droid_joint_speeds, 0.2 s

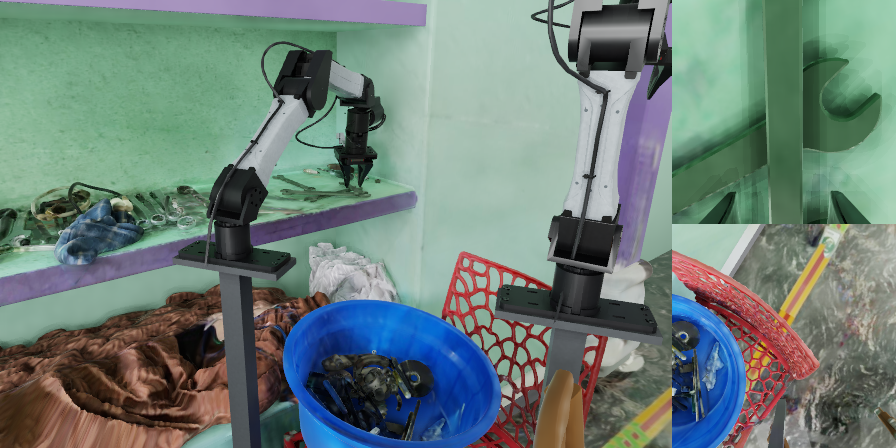R joints -14 78 98 -84 -7 -11, 274 -328 296, 45 1 -89, -2 -100 -2, 98. L joints -9 142 127 -68 -7 -43, 506 220 32, 13 11 -99, 56 -83 -1, 34. Camera -714 -176 343, 89 32 -32, 34 -94 0

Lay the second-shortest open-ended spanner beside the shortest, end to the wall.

[0.00, 0.00, 0.00, 0.00, 0.00, 0.00, 0.00, 0.03, 0.07, -0.18, 0.20, 0.00, -0.01, 0.65]
